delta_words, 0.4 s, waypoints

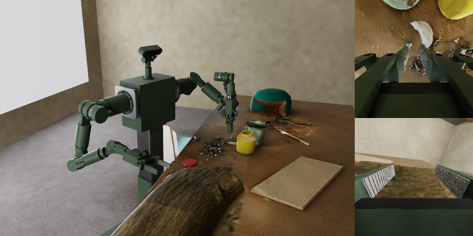R -59 710 1270, 80 7 -60, -58 -14 -80, 85. L 335 776 1891, 2 100 -5, -42 -4 -91, 26. Base. Camera 841, 0 34 94, 100 0 0

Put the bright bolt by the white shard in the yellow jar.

R right 0 L left 6 down 10 away 19 tipaway 3 ccw 3 tipleft 1 open 1 B500500500
